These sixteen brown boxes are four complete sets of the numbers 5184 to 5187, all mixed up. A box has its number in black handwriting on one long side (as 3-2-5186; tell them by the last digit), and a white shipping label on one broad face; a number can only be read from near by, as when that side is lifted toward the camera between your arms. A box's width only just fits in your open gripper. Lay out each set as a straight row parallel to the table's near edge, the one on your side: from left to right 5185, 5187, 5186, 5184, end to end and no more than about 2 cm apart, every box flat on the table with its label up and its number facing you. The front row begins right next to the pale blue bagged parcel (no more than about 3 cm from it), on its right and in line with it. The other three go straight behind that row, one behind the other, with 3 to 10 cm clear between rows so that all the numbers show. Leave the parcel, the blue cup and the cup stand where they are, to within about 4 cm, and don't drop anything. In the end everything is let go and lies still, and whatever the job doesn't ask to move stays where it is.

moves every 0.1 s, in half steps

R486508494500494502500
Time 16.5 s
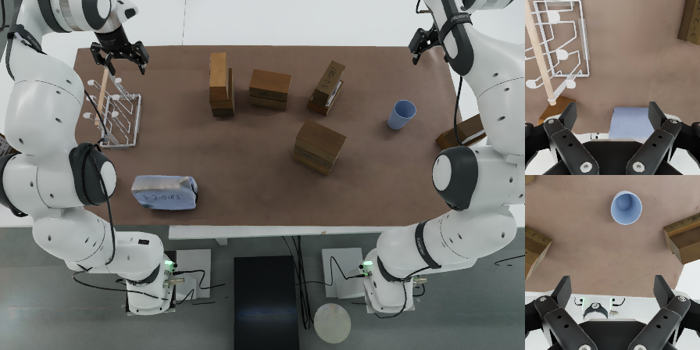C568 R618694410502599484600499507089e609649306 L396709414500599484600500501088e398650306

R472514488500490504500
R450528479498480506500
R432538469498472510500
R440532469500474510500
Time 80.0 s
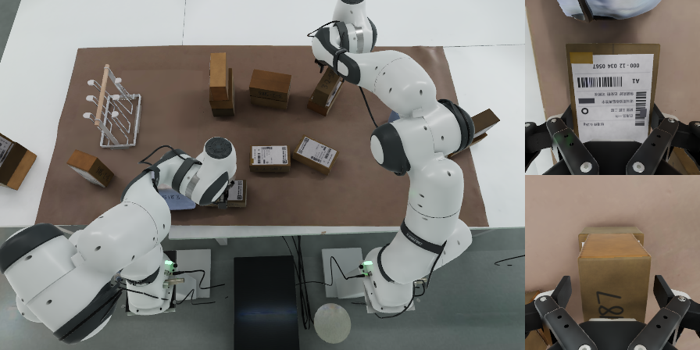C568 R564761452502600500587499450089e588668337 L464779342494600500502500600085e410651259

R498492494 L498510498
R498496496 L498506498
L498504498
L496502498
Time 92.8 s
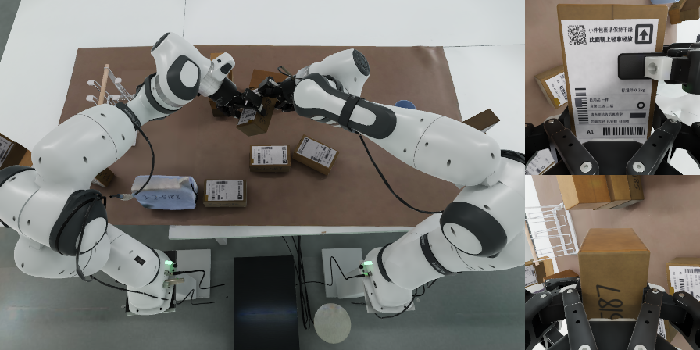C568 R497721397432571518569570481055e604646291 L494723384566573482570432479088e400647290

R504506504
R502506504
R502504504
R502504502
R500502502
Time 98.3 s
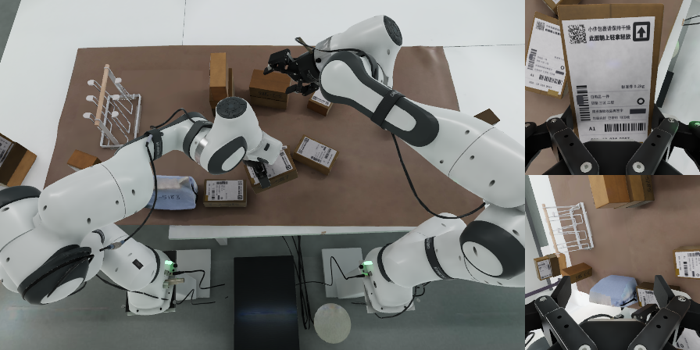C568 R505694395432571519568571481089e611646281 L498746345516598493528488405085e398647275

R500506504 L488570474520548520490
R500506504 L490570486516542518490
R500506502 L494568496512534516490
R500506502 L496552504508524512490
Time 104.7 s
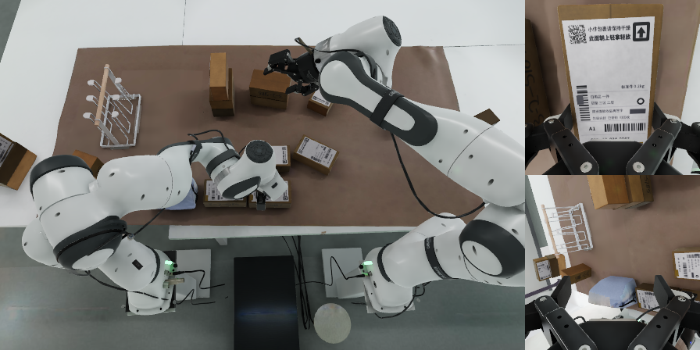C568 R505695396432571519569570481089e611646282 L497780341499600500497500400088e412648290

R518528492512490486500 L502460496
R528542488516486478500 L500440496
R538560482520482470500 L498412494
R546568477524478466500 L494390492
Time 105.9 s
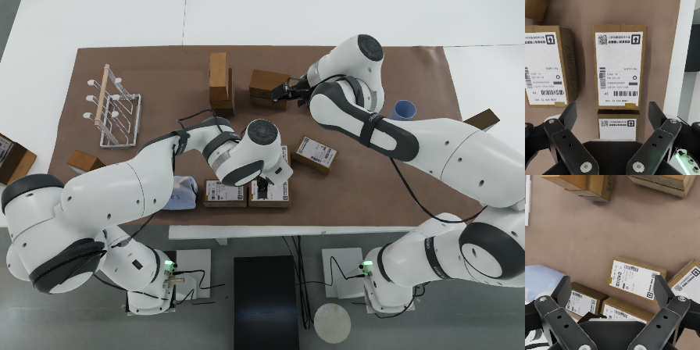C568 R515717391454587519588542521089e611646281 L498754344498600503499503400088e404647280

R576572465525468458500 L492474478492504496500
R576572467525466458500 L492480476492504496500
R576570469523464458500 L492480476492504498500
R576570469523464458500 L492480476492504498500
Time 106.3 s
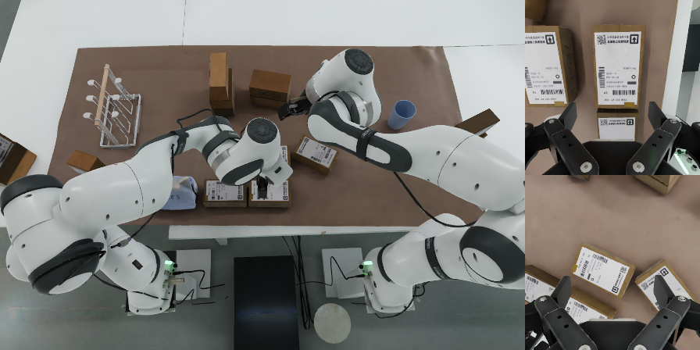C568 R521728388467593519589523540089e610646279 L497753344498600502498502400088e403647279

R576570471521464458500 L494482480494504498500
R576568471519464458500 L496484486
R576568471519462458500 L498492490
R576568473517462458500 L500500494
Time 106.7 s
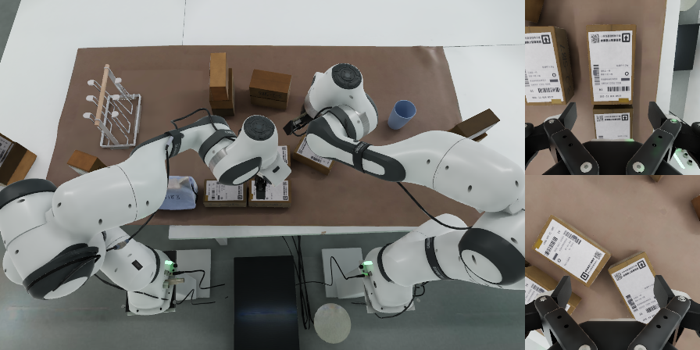C568 R528739384481596519582505557089e610646279 L497750342499600500497500400088e402647278

R576568473515462458500 L500506498
R574568475513460458500 L500508500
R574568477511460456500 L498508502
R572568479509460456500 L500508502
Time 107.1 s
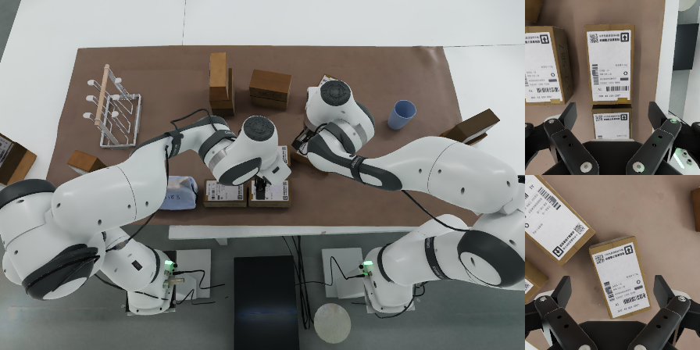C568 R536749380495598520568489572089e609646279 L496751341499600500497500400088e401647277

R566570481508464460500 L500506502
R560570485504468464500 L502504502
R548552493504476472500 L504502502
R540548498504482478500 L504502502
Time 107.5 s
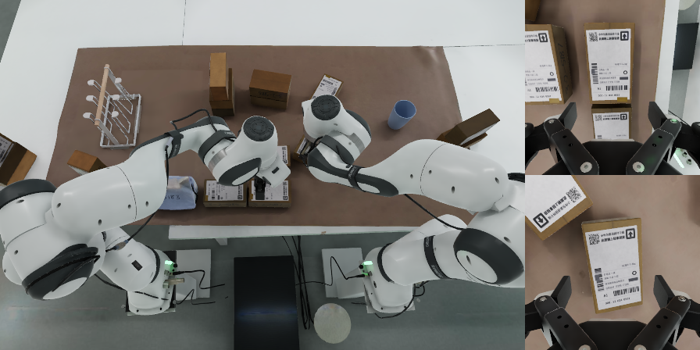C568 R541758377505598520555481581089e607646280 L496751341498600500497500400088e401647277

R534542502506486482500 L504502502
R532540504506486484500 L504502502
R528532504506490486500 L504502502
R524528506508492490500 L504502502
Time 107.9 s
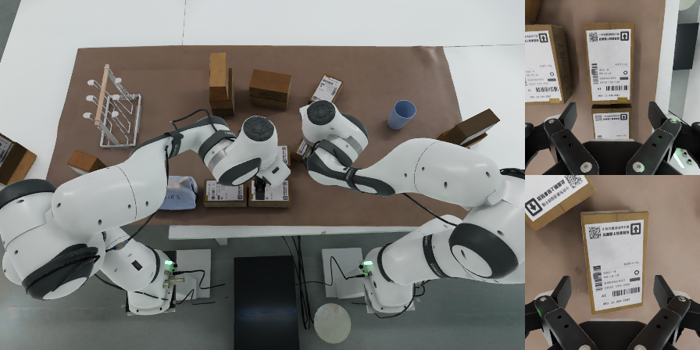C568 R543762376510598519551479584089e606646282 L496751341499600500497500400088e401647277

R520526508508494492500 L504502502
R520526508508494492500 L504502502
R520526506508496492500
R520526506508496494500
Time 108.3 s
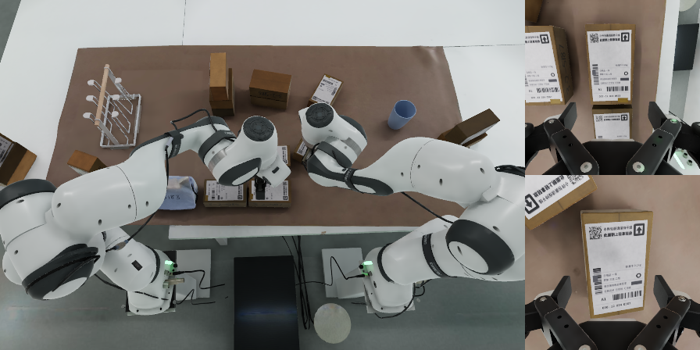C568 R543765377510598519549478585089e605646284 L496751341499600500497500400088e402647277

R518526506508496494500
R518520506508498494500
R518514506508498494500
R516510506508500494500
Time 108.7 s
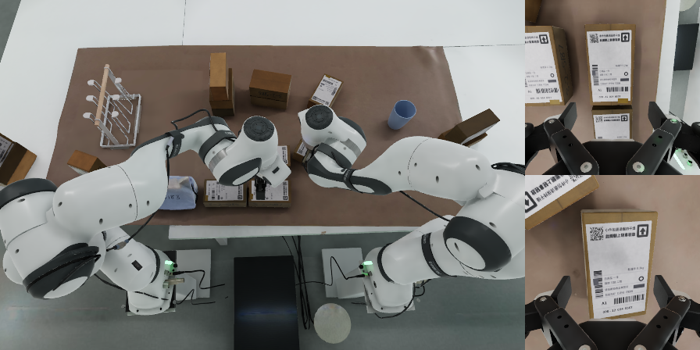C568 R544768377511598519548478585089e604646285 L497751341499600500497500400088e402647278

R516506506508500496500
R516506506508500496500
R516506506508500496500
R516506504508500496500
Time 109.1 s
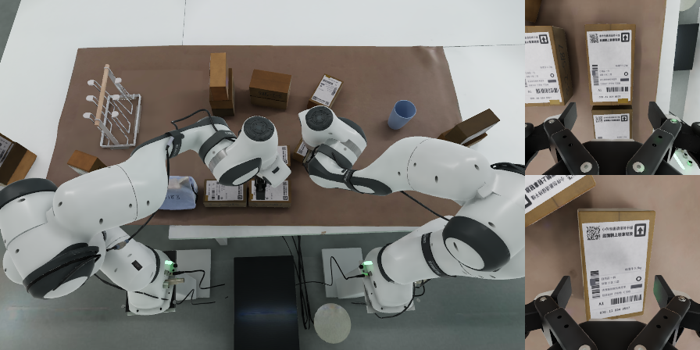C568 R545768377511597521547476585089e604646285 L497751341499600500497500400088e402647278

R510504502506500496500
R506500500
R502496500
R502494500
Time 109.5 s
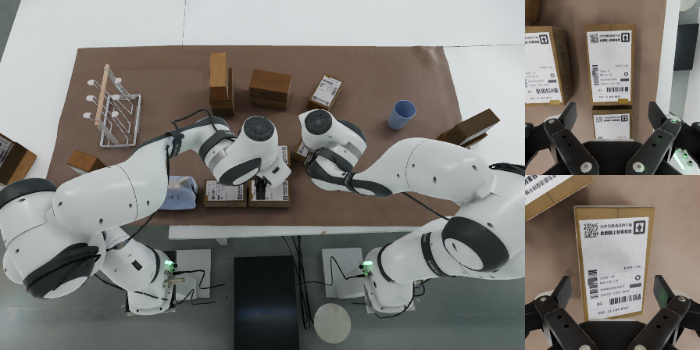C568 R545769377513597522547474585089e603646285 L497751341499600500497500400088e402647278

R502494500
R502494500
R502494500
R502494500
R502494500
R502494500
R502496500
hold
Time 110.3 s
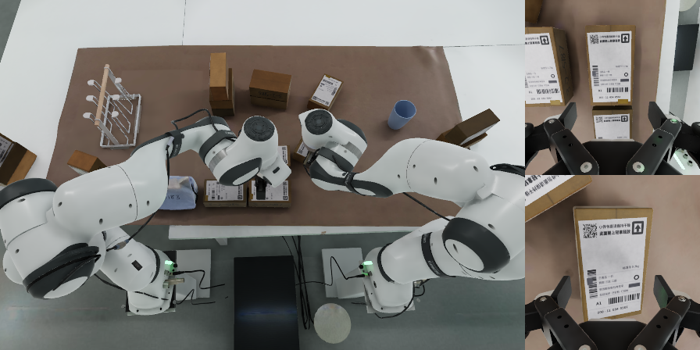C568 R545768378513597523547474584089e604646284 L497751341499600500497500400088e402647278

hold
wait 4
R502514498
R500528496
R498536498
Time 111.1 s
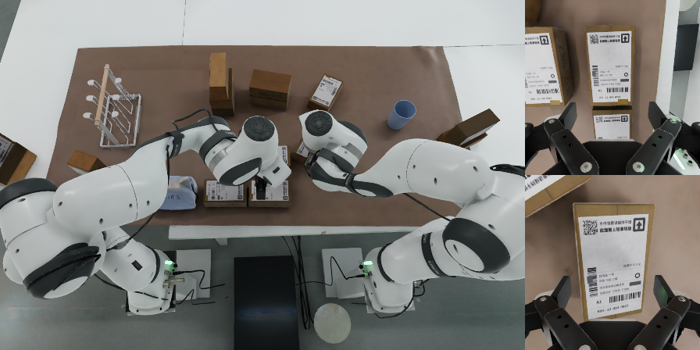C568 R546769377514596523547473584089e604646284 L497751341499600500497500400088e402647278

R494542500
R492540506
R490538510
R492532520
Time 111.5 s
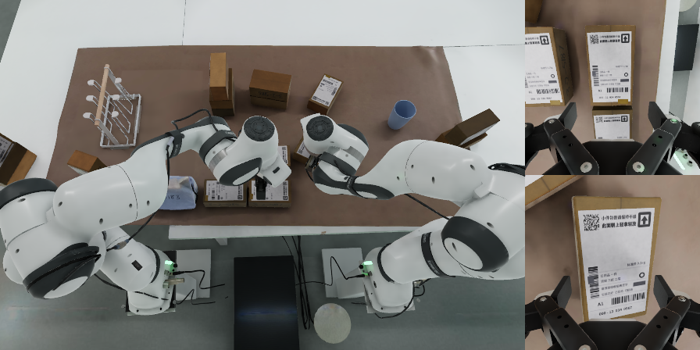C568 R548772376514596524547472584089e603646285 L497751341499600500497500400088e402647278

R494526526
R496524530496502504500
R496522532494500506500
R492522532492500506500
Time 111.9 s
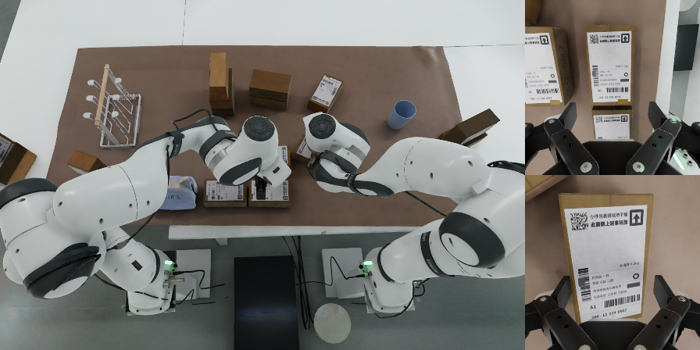C568 R550774378514596524548473583089e603646286 L497751341499600500497500400088e402647278

R490522530490498506500
R488526528488496506500
R486530526488496506500
R482528522488496506500
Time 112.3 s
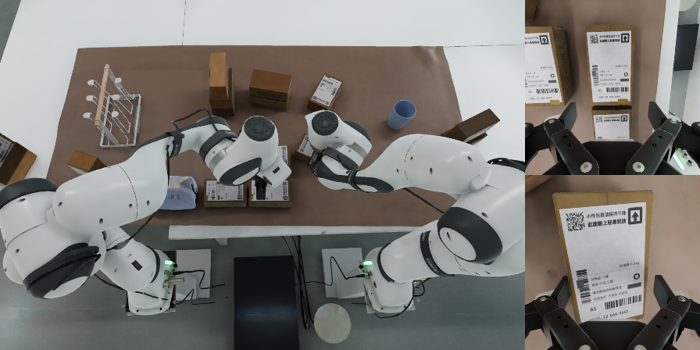C568 R551775380513597523548474583089e603646288 L497751341499600500497500400088e402647278

R480532520488496508500
R480534520486496508500
R480530518488498508500
R480528518484498510500
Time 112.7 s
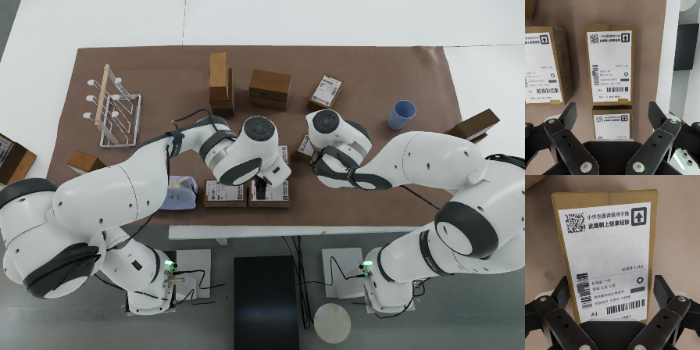C568 R551777381512597521548476584089e602646290 L497751341499600500497500400088e402647278

R478526516480498512500
R478524516474498516500
R478524516470498518500
R478522514470498518500
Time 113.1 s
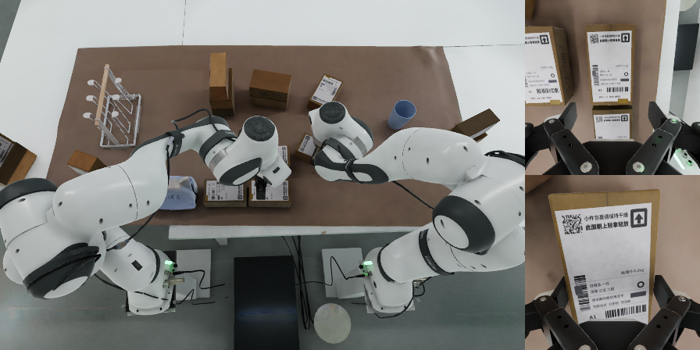C568 R551778381506599512550486586089e602646292 L497751341499600500497500400088e402647278

R478520510468496516500
R476518508474496512500
R476516508480496508500
R476514508486498506500
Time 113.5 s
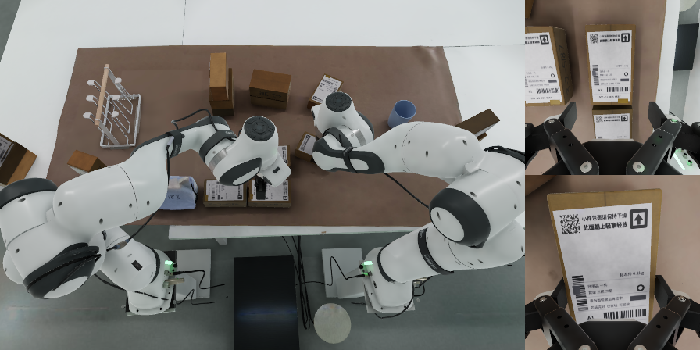C568 R551779382502600505550495587089e601647295 L497751341499600500497500400088e402647278

R476514506488498504500
R476514504490498504500
R476514504490498504500
R478514504490498504500
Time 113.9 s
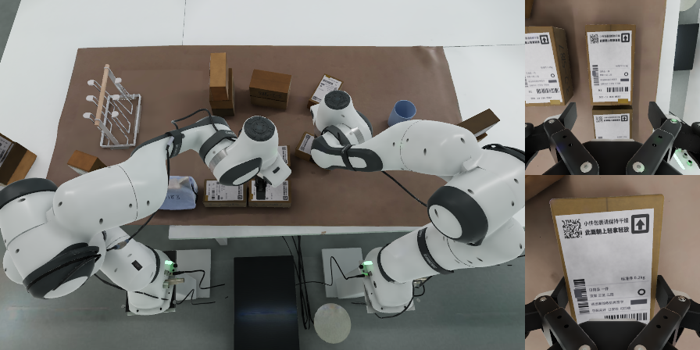C568 R550779382501600503550497587089e600647297 L497751341499600500497500400088e402647278

R484512504492498504500
R492508502
hold
hold
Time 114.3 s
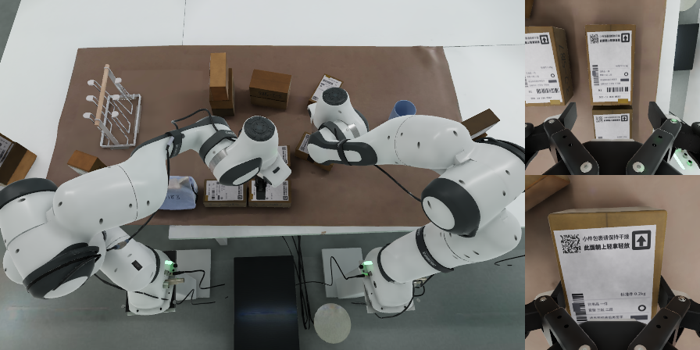C568 R548781383500600499549501587089e599648300 L497751341499600500497500400088e402647278

R502494496
R502494496
R502494496
R504494496
R504494496
R504494496
R504494496
R504494496
R504496496
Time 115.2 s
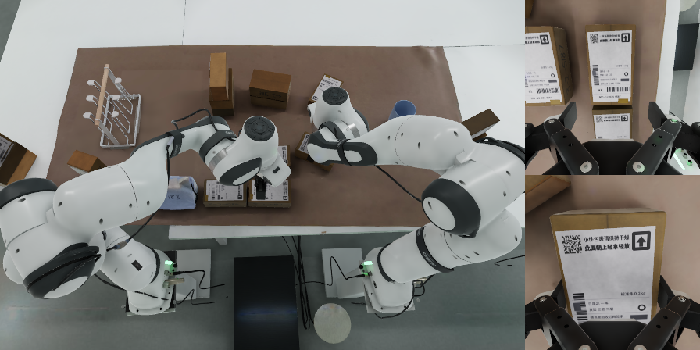C568 R548780383500600500549500587089e599648300 L497751341499600500497500400088e402647278

R504498494
R504500494
R504502496
hold
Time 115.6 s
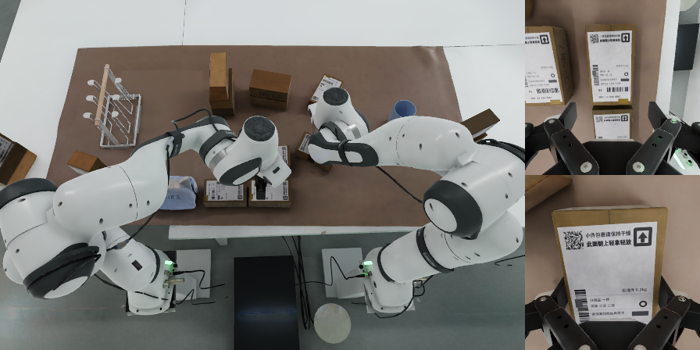C568 R548780382500600500549500587089e599647299 L497751341499600500497500400088e402647278

hold
hold
hold
hold
R498500502502500500460
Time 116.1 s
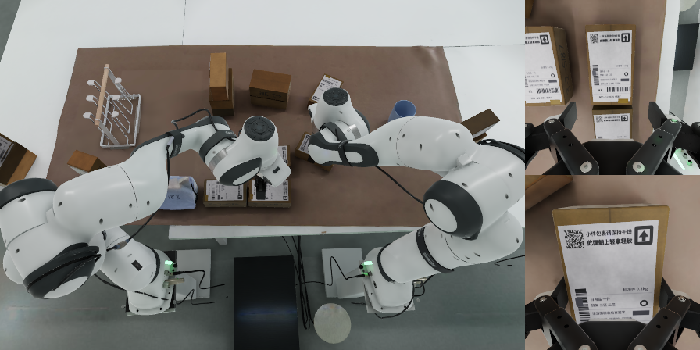C568 R549780382500600500549500587089e599647299 L497751341499600500497500400088e402647278

R498500502502500500460
R498490502502500500460
R498482502502500500460
R500470502502504500460
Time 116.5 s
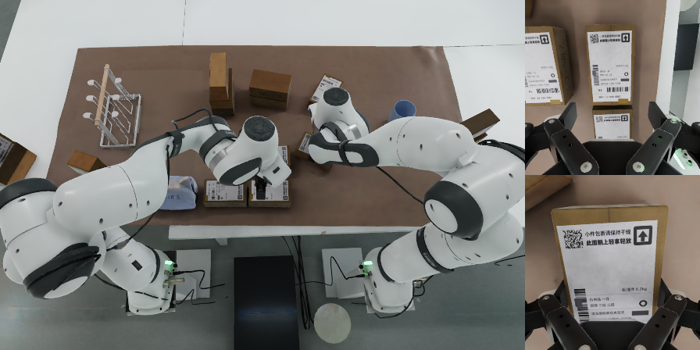C568 R549780382500600500549500587085e600647298 L497751341499600500497500400088e402647278

R502458504500508500460
R508452504500516500490
R510448508500526498490
R516454516500538498490
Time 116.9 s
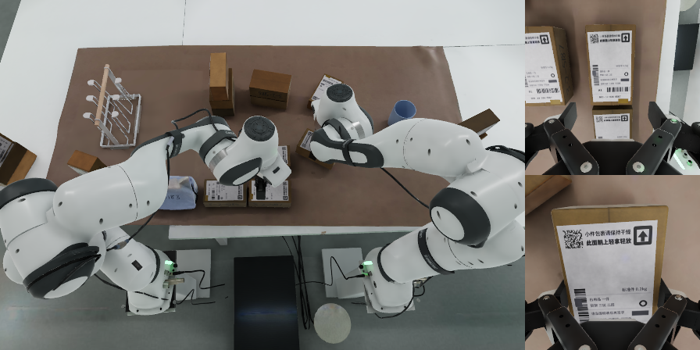C568 R550774382499600501554500584085e602647295 L497751341499600500497500400088e402647278

R518464522500548498490
R520474526498554498490
R522482528498558498490
R522484530498560498490
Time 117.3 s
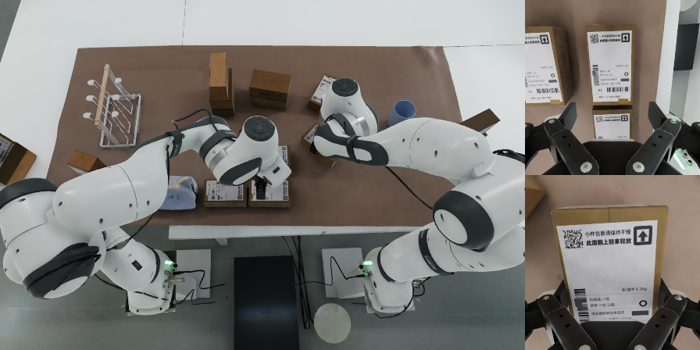C568 R553771384499600501573500568085e603646293 L497751341499600500497500400088e402647278

R522484530498562498490
R522484530498562498490
R522484530498562498490
R522484530498562498490
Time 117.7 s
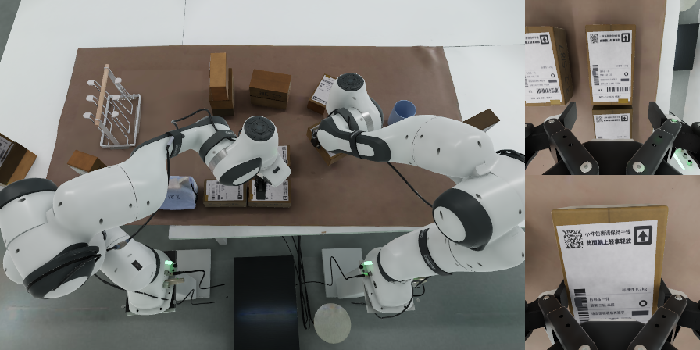C568 R557770387500600501590500544085e603646293 L497751341499600500497500400088e402647278

R520484532498562500490
R520484532500562500490
R522486532498562498490
R522486530498562498490
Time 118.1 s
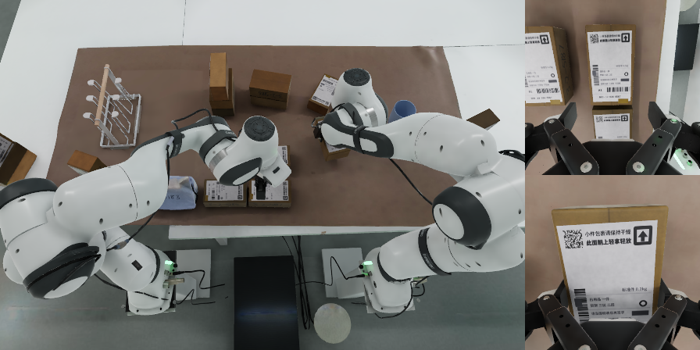C568 R561768390499600501599500516085e603646293 L497751341499600500497500400088e402647278

R522486530498562498490
R522486532498562498490
R522486532498562498490
R522486534498562498490
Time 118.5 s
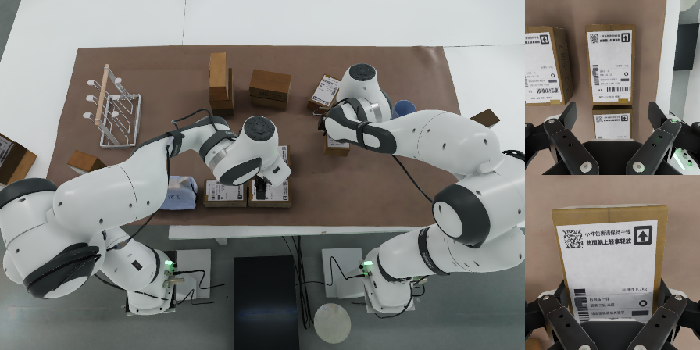C568 R565767393500600501599500487085e604646293 L497751341499600500497500400088e402647278

R520488534498562498490
R520488534498560500490
R520490534498560500490
R522490536498562500490
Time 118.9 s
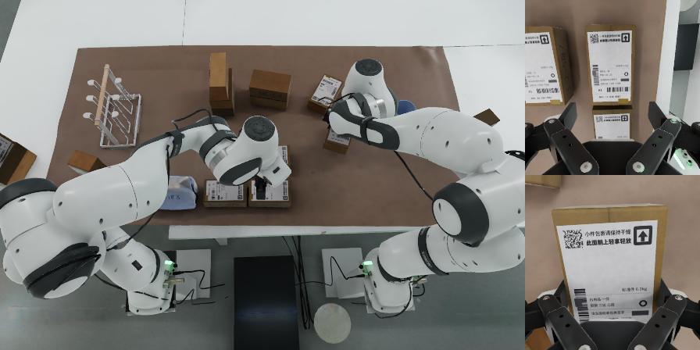C568 R568765395499600501591501459085e604646294 L497751341499600500497500400088e402647278

R522492536498562498490
R520492536496562498490
R520492536496562498490
R520494538496562498490
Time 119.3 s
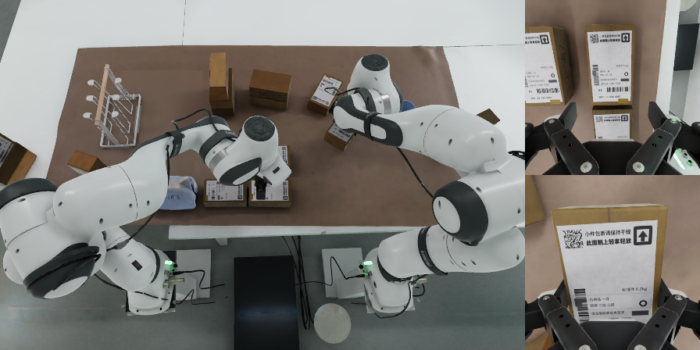C568 R572763398500600501575501434085e604646294 L497751341499600500497500400088e402647278

R520496540496562498490
R522498540496562500490
R523498542496562500490
R523500542496562500490
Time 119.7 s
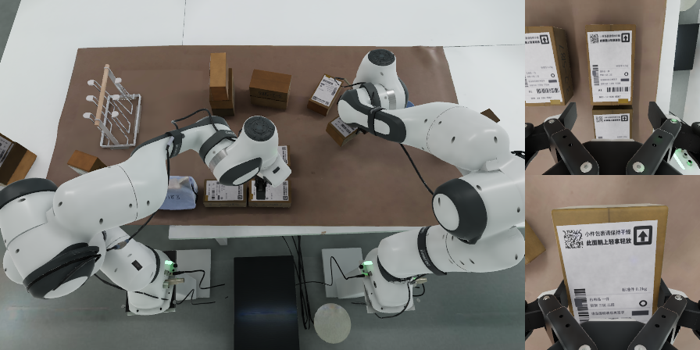C568 R576762401499600502553502415085e604646294 L497751341499600500497500400088e402647278

R521500542496562498490
R521500542496562498490
R519500542496562498490
R514502538496546498490
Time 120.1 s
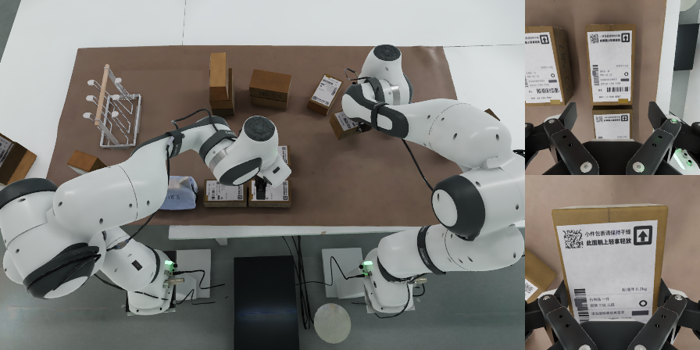C568 R579760403500600502527502404085e605646295 L497751341499600500497500400088e402647278

R514506536496542498490
R512508536496538500490
R510510534496536500490
R510512532496534500490
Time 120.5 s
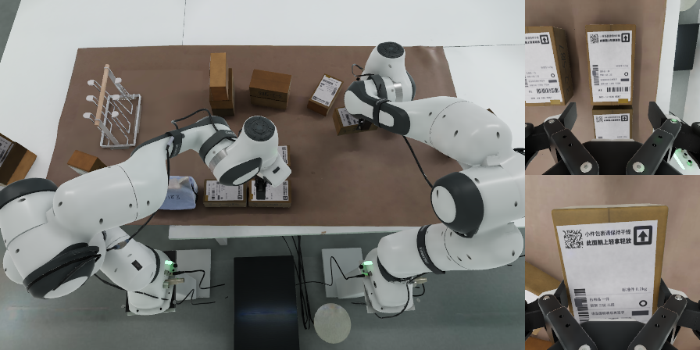C568 R581760405499600502511502401085e605647297 L497751341499600500497500400088e402647278

R510516532496532498490
R506518530496526498490
R504522530496520498490
R502518528496514498490
